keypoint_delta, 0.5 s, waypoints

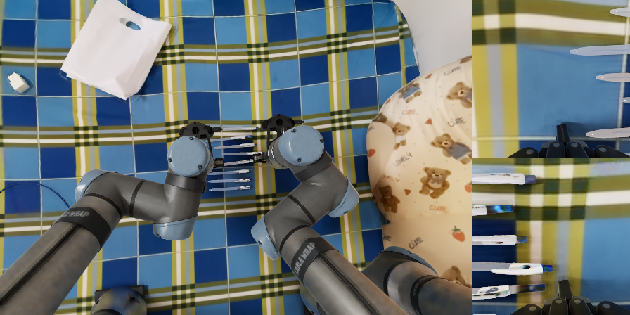R 144 717 71, 0 100 1, 100 0 8, 0. L -66 718 48, 0 100 0, 100 0 9, 0. Camera 734, 5 99 10, 100 -5 0

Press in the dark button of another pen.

R447501497506501500497501499 L500500500505500499496500499
